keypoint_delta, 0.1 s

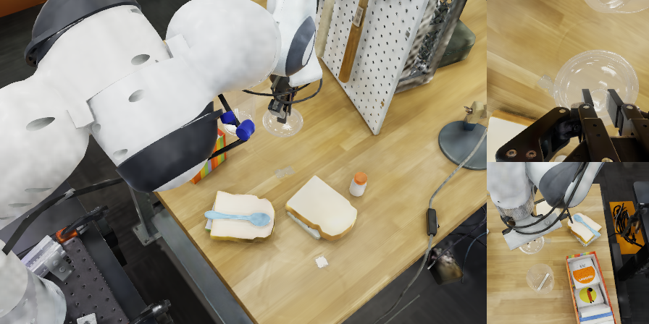R 91 817 722, 1 100 0, 42 -1 91, 20. Camera 944, 0 81 58, 100 0 0

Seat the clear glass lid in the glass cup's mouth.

R464466522526499510508499474
